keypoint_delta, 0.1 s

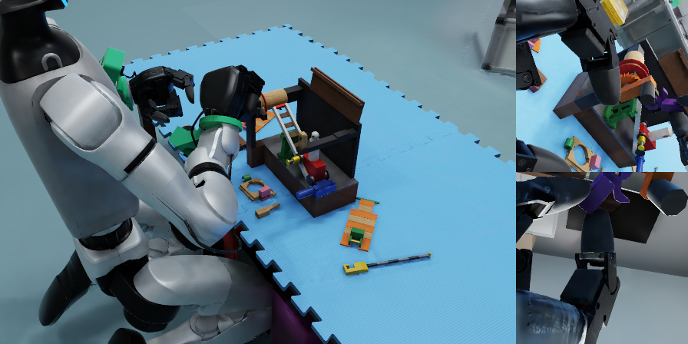R -18 458 802, 63 38 68, -34 -65 68, 10, tips 8 78 123, 5 97 116, -42 46 51. L -152 501 833, 60 18 -78, -77 40 -50, 51, tips -8 -57 130, -9 -116 125, -46 -48 60. Camera 655, 0 62 79, 100 0 0

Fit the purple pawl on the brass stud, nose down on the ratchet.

R505500503497494506503506493i500500500m500500500 L500500500495503497505498503t500500500i500501500
